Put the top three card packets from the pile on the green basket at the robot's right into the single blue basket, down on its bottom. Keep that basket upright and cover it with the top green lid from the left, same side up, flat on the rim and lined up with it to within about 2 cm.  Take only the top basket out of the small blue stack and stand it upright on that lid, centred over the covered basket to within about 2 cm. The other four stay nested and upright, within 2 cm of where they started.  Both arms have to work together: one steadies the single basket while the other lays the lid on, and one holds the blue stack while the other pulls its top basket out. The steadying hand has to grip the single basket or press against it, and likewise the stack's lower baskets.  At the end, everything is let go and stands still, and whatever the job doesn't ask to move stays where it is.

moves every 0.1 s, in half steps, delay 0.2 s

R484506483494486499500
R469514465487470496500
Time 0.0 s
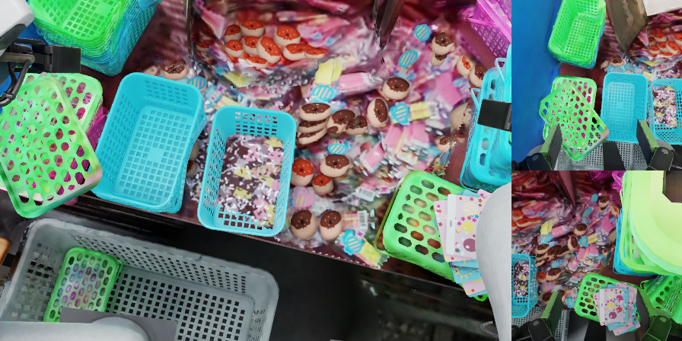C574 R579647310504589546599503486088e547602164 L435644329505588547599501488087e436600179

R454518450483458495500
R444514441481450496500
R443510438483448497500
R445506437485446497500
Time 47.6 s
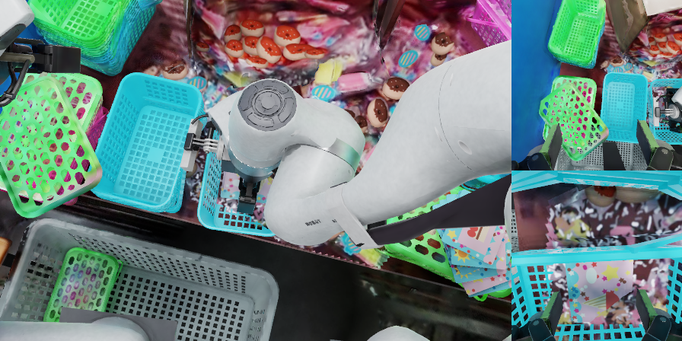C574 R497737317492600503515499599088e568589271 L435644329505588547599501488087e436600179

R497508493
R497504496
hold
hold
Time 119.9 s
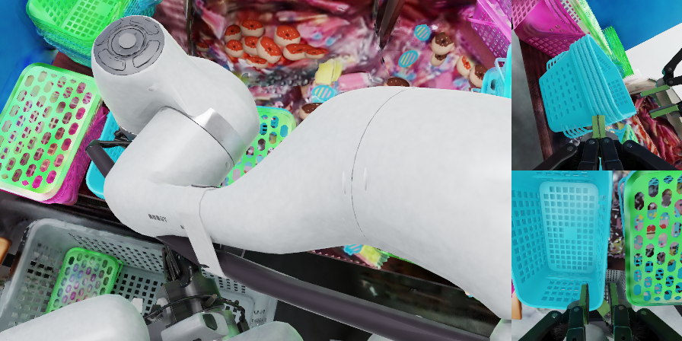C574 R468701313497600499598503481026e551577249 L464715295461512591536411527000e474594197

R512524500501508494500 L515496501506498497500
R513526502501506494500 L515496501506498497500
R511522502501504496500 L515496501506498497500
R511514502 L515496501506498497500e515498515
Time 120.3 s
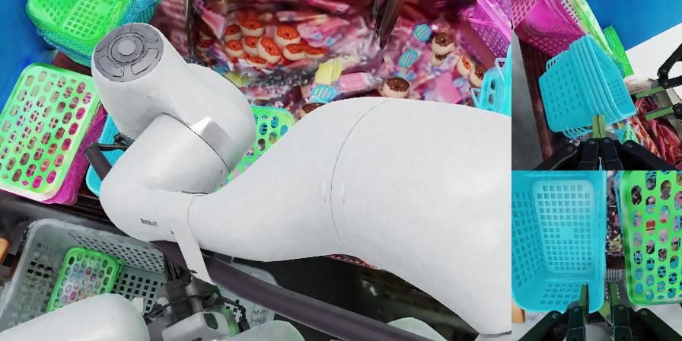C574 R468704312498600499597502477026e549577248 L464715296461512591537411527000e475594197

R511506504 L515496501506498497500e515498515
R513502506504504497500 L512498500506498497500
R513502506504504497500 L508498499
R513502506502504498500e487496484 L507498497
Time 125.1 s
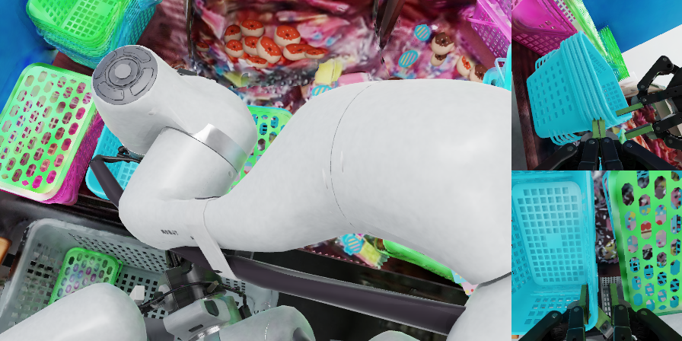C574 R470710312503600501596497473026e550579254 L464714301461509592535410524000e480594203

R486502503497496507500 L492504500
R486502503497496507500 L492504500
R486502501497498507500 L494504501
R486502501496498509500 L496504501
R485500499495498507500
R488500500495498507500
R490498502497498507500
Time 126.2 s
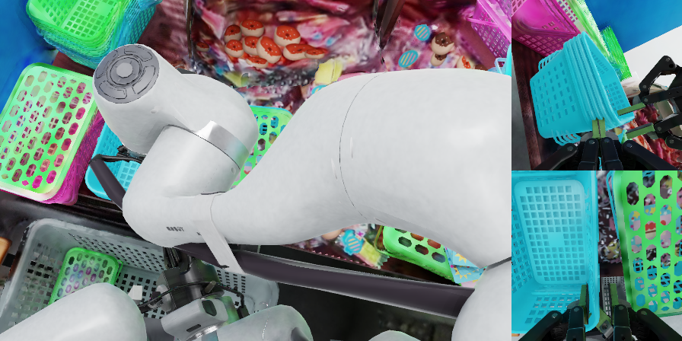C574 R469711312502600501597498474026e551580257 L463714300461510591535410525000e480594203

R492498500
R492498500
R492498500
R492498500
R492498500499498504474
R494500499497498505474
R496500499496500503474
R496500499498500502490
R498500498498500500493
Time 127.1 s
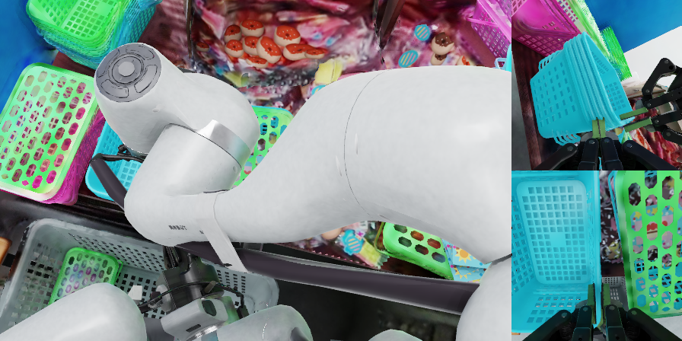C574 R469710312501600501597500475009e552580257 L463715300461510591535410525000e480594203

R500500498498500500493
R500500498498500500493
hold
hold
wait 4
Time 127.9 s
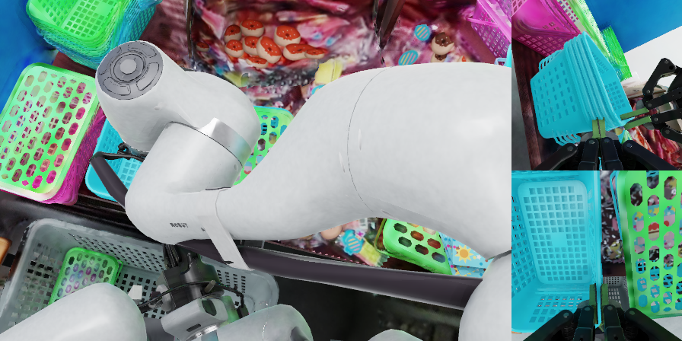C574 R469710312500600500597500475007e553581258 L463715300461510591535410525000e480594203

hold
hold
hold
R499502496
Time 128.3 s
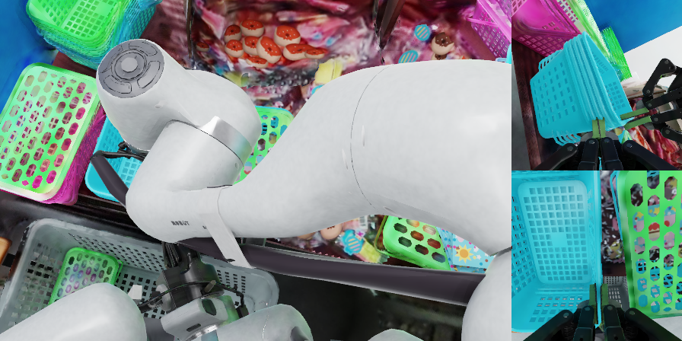C574 R469710312500600500597500474007e553581258 L463714301461510591535410525000e480594203

R499502496
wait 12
R501500496
R503498493 L500498502
R503492493 L500498502
R504484491 L498498502
R507478493
R511474492e516492479 L496498503e503492516
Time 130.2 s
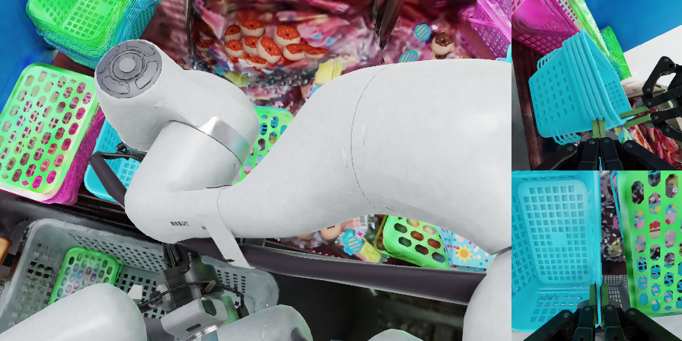C574 R468710312500600500597500475007e554581258 L463715301461510592535410525000e480594202

R513474493e518490478 L496498503e503492518
R515474493 L494498503
R515474493 L492498501
R515474493 L492498501
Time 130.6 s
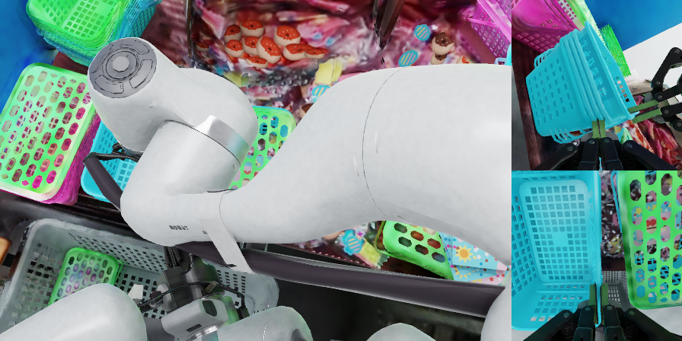C574 R468706311500600500597500476007e555580257 L464715301462510592536410525000e480594202

R513468491498502502494 L492498501
R513464491 L490498502
R513456491499502506494 L491498504
R515450493500502508494 L491498504e508488531
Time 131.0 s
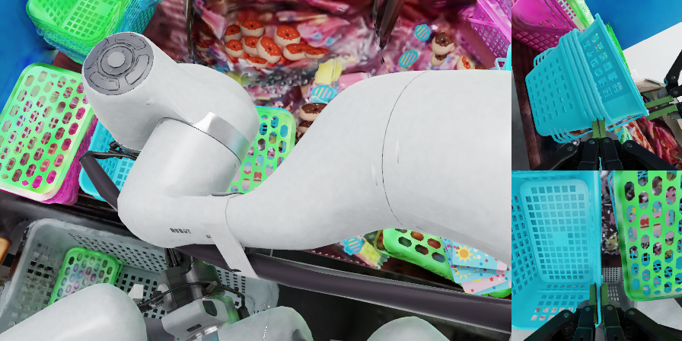C574 R468701310500600501597500476007e558579255 L464715301462510592536410525000e480594202

R515446493500502508494 L491498504e508488533
R513444493498502509494 L490498502
R513444493498500509494 L492498500
R515444493500500508494 L494498499
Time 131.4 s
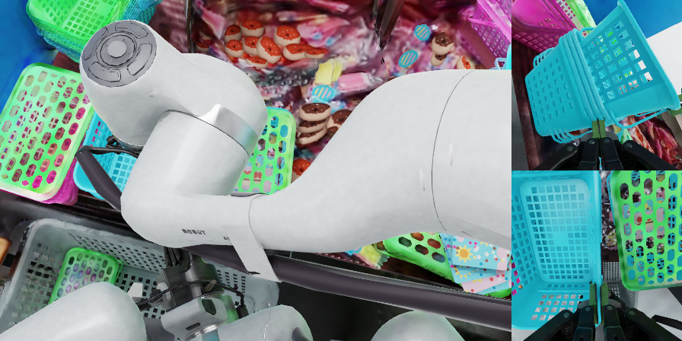C574 R469693309498600502597502475006e565580254 L464715301462510592536410524000e481595203

R529452492501498506494 L496498499
R545460491501498506494e574514480
R571474490501496504494 L499500496
R591490487501492504494 L501500496
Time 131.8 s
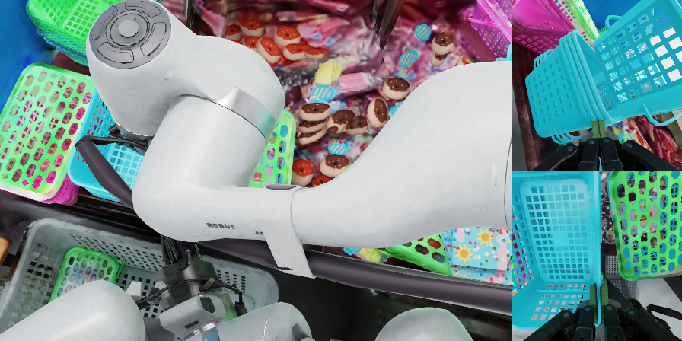C574 R470685309495600501597505475006e575582254 L463714302462509592536410524000e482595204

R586502484498490502494 L501500494e498482531
R589508477499488504494 L503502493e496482531
R591508475499486504494 L502502491
R585510476498486502494 L502502489
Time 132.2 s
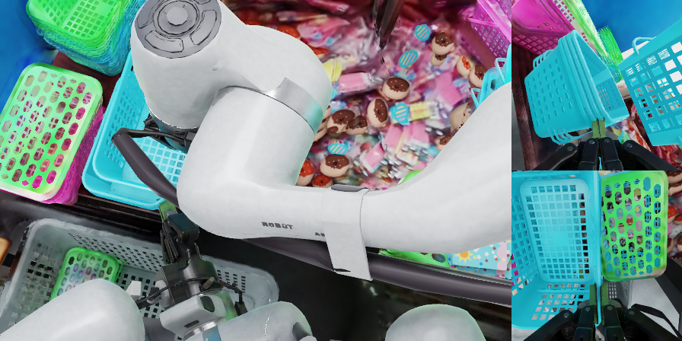C574 R482681309495600502597506476006e586585250 L463714302462508592536410523000e482594205

R591510475498484502494e581532442 L503500485
R591510475498484502494e575532435 L506500480
R583510476500486502494 L506500478
R575516478500486502494 L509502472
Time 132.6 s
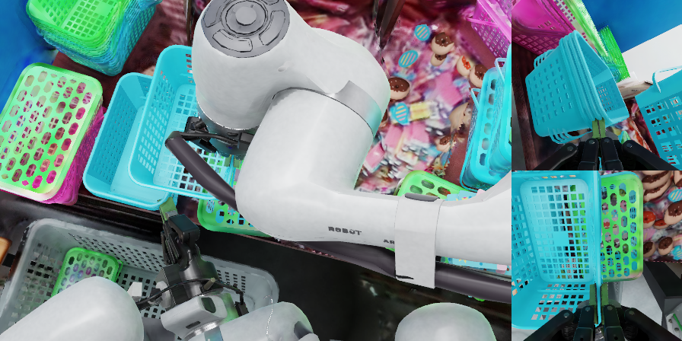C574 R494681308494600501598506480006e598590246 L463714302461509592536410524000e483594207

R563518478500488502494 L508502468
R553520478500488500494 L505500464
R543524478500490500494 L505500462e482482514
R533526480500490500494 L505500462
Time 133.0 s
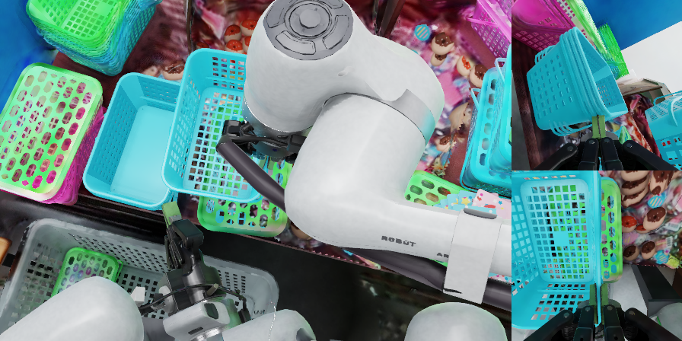C574 R505681307493600501598507483006e607595239 L465714300463509592536410523000e482593207

R527528481500492500494 L505500462496494501500
R519526482500492498494 L500500469496494501500
R517528484500492498494 L497500476496494501500
R515528485500492500494 L493500483496492501500
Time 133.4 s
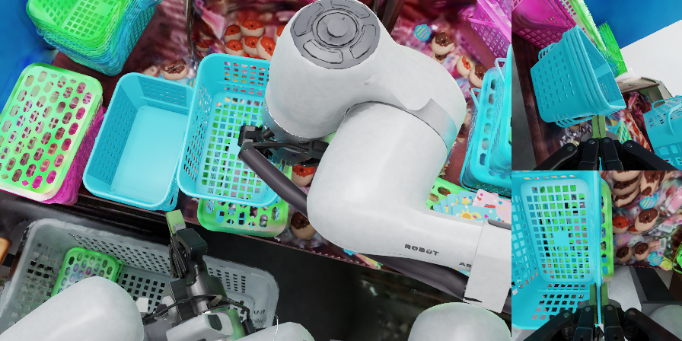C574 R510683307492600501598508484006e610597236 L467714296464509593535409522000e481592207

R518530486498492500494 L493500485496492501500
R518530486498494500494 L491500485496492501500
R514526487498494502494 L493500485496492501500
R510522488498494502494 L493500485496492501500
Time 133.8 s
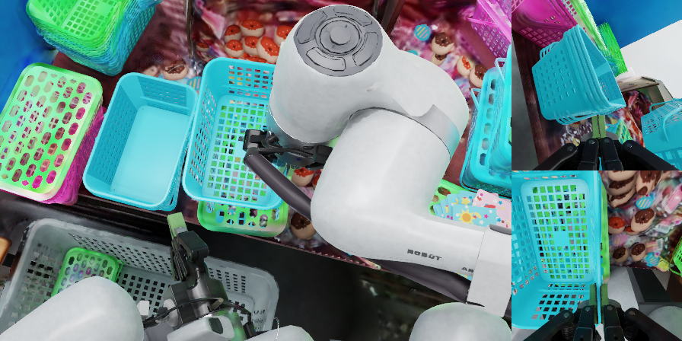C574 R511684306494600501599506485006e611598235 L467714296464509593535409523000e480592207

R506520487500494502494 L493500485496494501500
R504518489500492502494 L493498485496494503500
R502518489500494502494 L491498487496494503500
R502516489498494502494 L491498487496494503500
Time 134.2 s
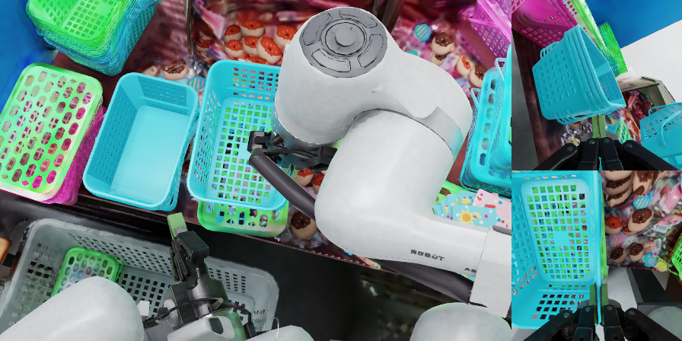C574 R513685306494600501599506484006e612598235 L467715295464509593535409523000e480592207

R502516489498494502494 L491500485496494501500
R502516489498494502494 L491500485496494501500
R502516489498494502494 L491500485496494501500
R502516489498494502494 L491500485496494501500
R502516489 L491500485496494501500
R500512492 L493500487496494503500
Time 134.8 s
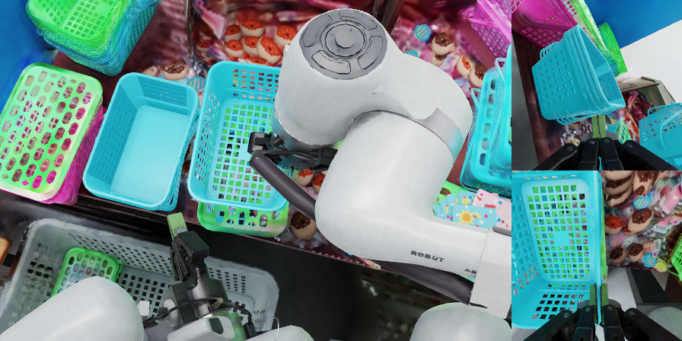C574 R513686306494600501599506486006e612598234 L467714295464509593535409523000e480592207

R501506494 L496498491496496503500
R500502498 L499498494
R498500498
hold
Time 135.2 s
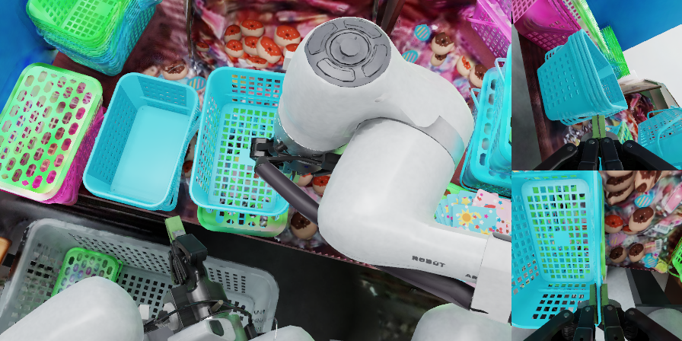C574 R513687305493600501599507487006e612598233 L466714294461510592534409525000e480591208

hold
hold
hold
hold
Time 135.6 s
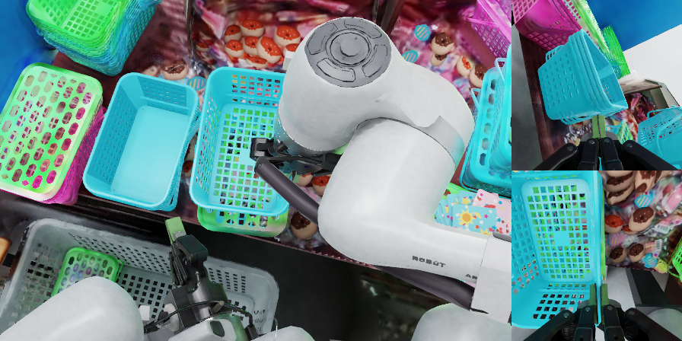C574 R513687305493600501599507487006e612598233 L466714294461511592534410525000e479590209

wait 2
R501508496
R503514495
R503518495
R506522497500500498494
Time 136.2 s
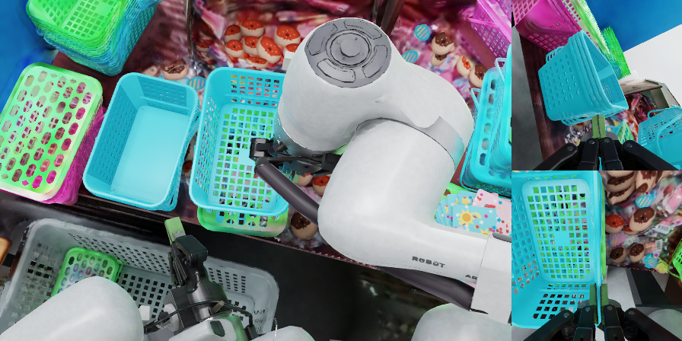C574 R513687304493600501599507487006e612598233 L466714293461511591535410525000e479590209

R506520499
R506518501
R507516505
R507516507
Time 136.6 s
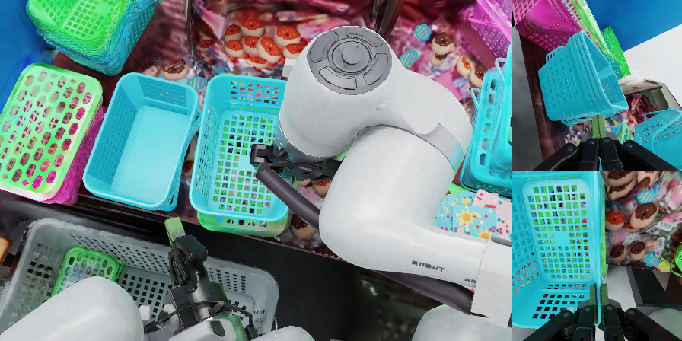C574 R513690303492600500599508487006e612598233 L466714294461511591535410525000e479590209

R508514509503500495494
R508514511503500495494
R509514513505500495494
R509516513505500495494
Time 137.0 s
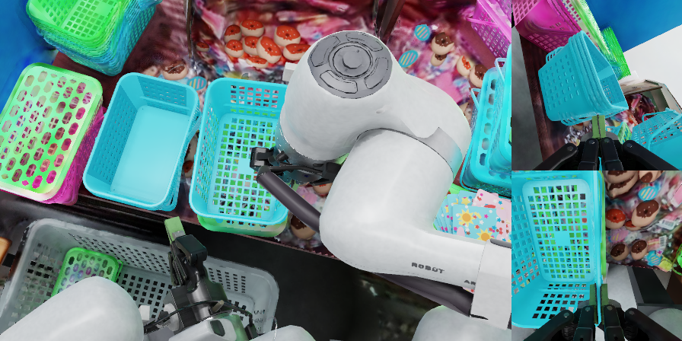C574 R513691302491600499599508487006e612598233 L466714294461511591535410525000e479590209

R509514513505500493494
R509512513505500493494
R509510515505500493494
R509510517505500493494
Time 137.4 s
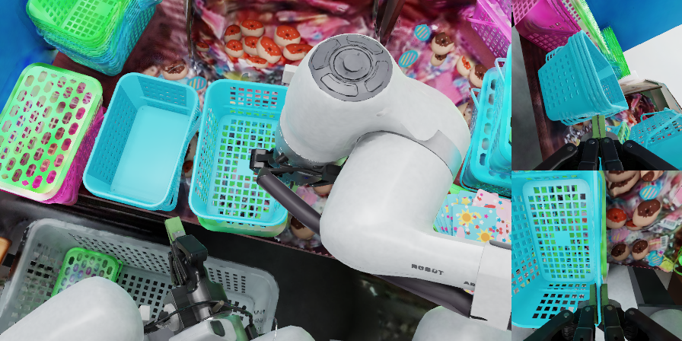C574 R512691302491600499599509487006e612598233 L466714294461511591535410525000e479590209

R509510517505500493494
R509510515505500493494
R509510515505500493494
R509510515505500493494
R509510515505500493494
R509510515505500493494
R509510513503502493494
R506506509
R503504507
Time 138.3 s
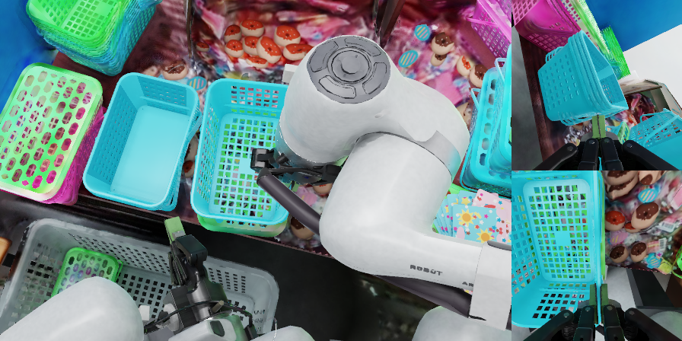C574 R513692303492600500599508488006e612598233 L466714294461510591535410525000e479590209

R501500506
R501498506
R501498506
R501498506
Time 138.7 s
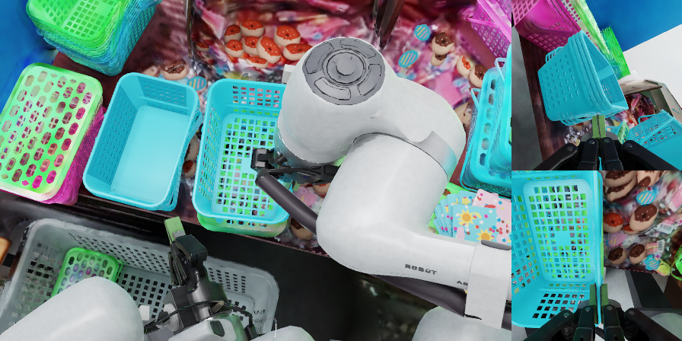C574 R513693303493600500599507488006e611597233 L466714294461510591535410525000e479590209

R501498506
R501498506
R501498506
R501498506
R501498506
R501498504
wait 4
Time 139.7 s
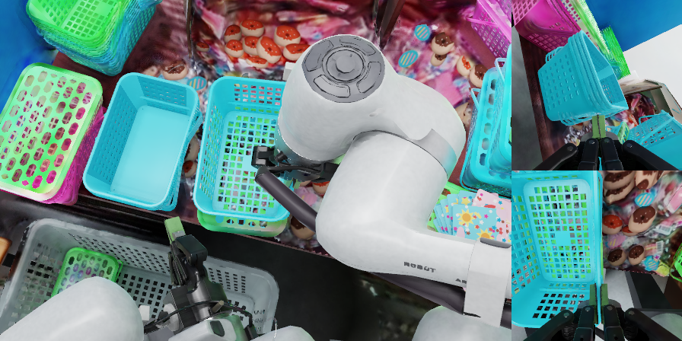C574 R514693304494600501599506487006e610597233 L466714294461510591535410525000e479590209

R500500498500500500525
R500500498500500500525
R500500498500500500525
R499500496500500500514
R497500496
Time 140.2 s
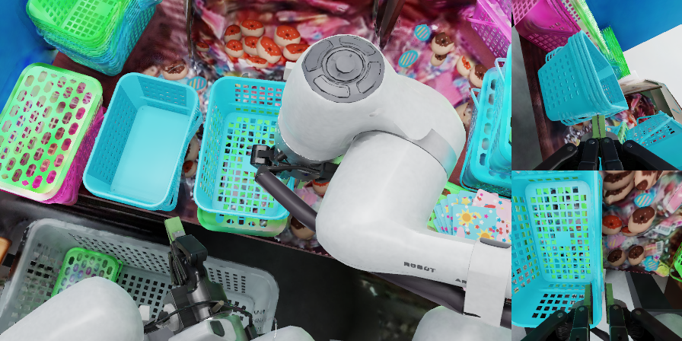C574 R514693304494600501599506487024e610596233 L466714294461510591535410525000e479590209

R497500496
R497500496
R497500496
R497500496
R497500496
R497500496
R497500496
R497500496
hold
R499490496
R502480498
R504466497
R504452497
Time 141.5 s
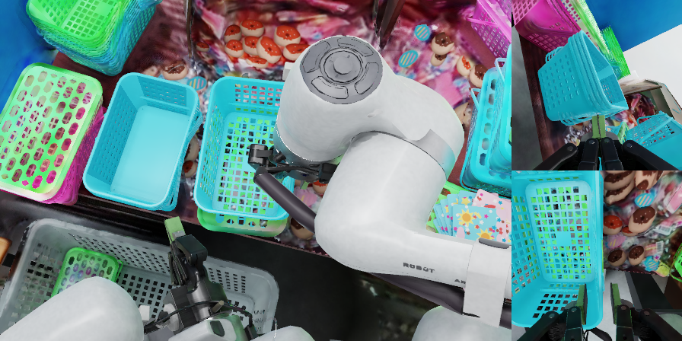C574 R514693304494600501599506487031e610596233 L466714294461510591535410525000e479590209

R503434495
R502420491497500505500
R501410485493500507500
R501406484494500509500
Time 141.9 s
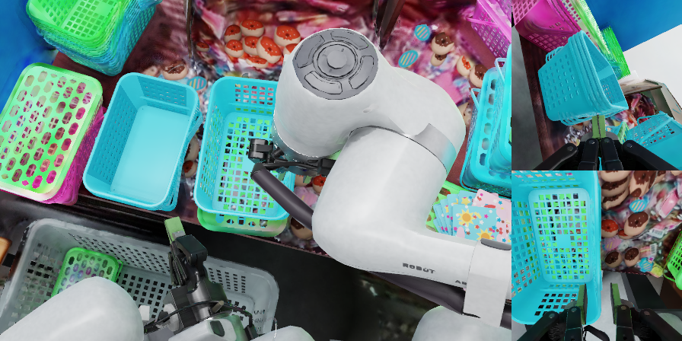C574 R514688305498600504599503488031e610596233 L466714294461511591535410525000e479590209

R501430482494500509500
R501454482494498509500e516516479
R500476480492498510500
R500486480491498508500
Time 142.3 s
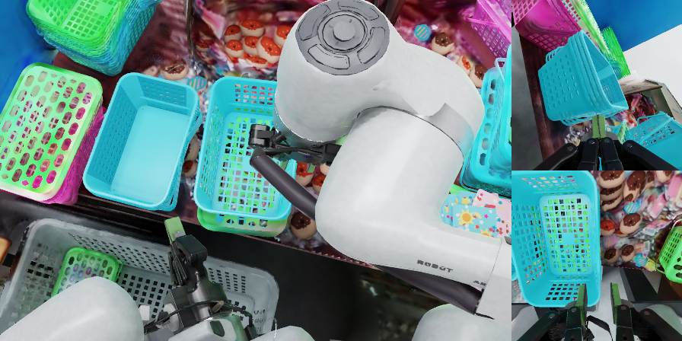C574 R515678306498600504599503487031e611598231 L466714294461511591535410525000e479590209

R503488481493498507500
R503488483493498507500
R503488483493498507500
R503488483493498507500
R503488483493498507500
R503488483493498507500
R503488485495496507500
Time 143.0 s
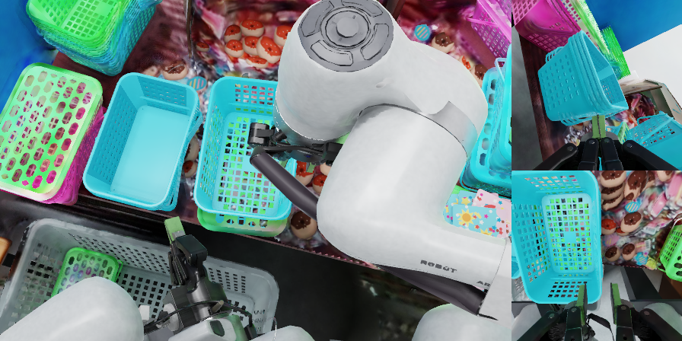C574 R514677305497600504599504486031e612598231 L466714294461510591535410525000e479590209

R504490491497496505500
R503494493
R501498494
R499498494
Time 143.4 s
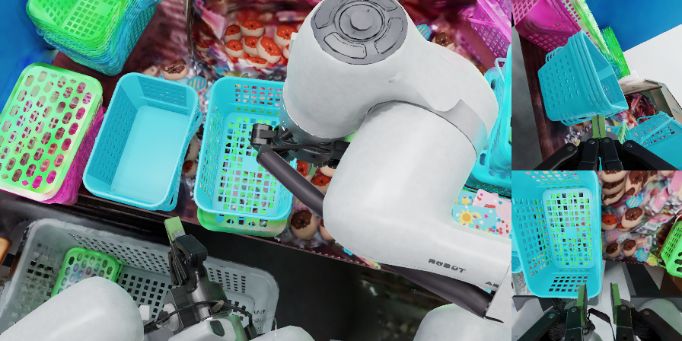C574 R515676304495600502599506487031e612598229 L466714294461510591535410525000e479590209

R499500494
R499500496
hold
hold
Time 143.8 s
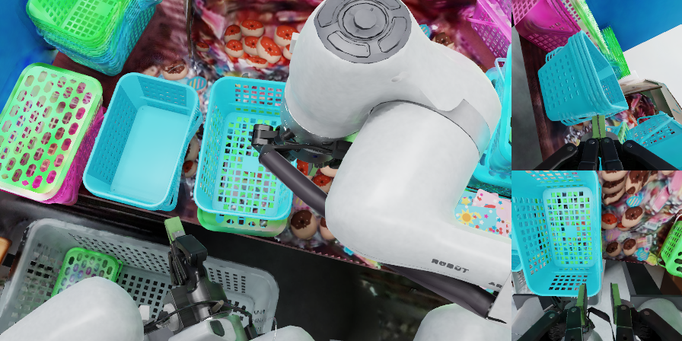C574 R515675304494600501599506487031e613599229 L466714294461510591535410525000e479590209

hold
hold
hold
hold
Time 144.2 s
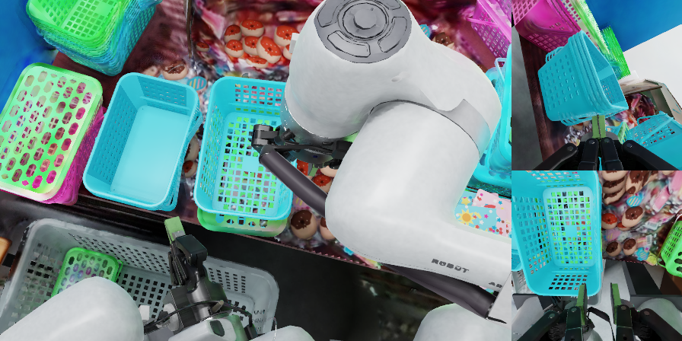C574 R515675304494600501599506487031e613599229 L466714294461510591535410525000e479590209

hold
hold
hold
hold
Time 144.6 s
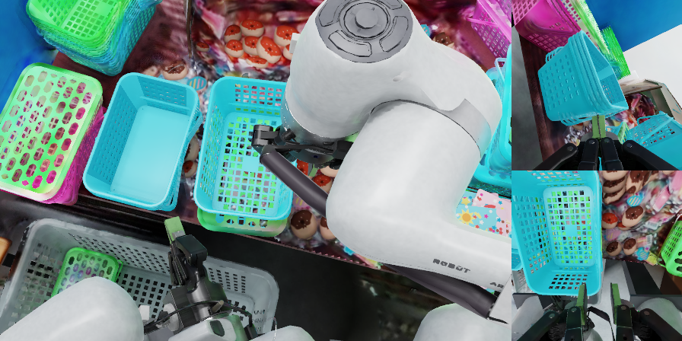C574 R515675304494600501599506488031e613599229 L466714294461510591535410525000e479590209

hold
hold
hold
hold
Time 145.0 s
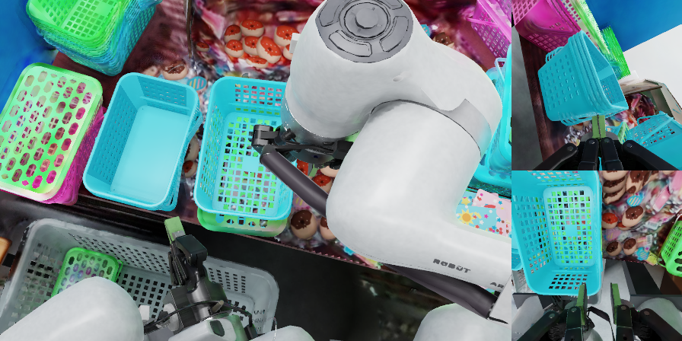C574 R515675304494600501599506488031e613599229 L466714294461510591535410525000e479590209

done
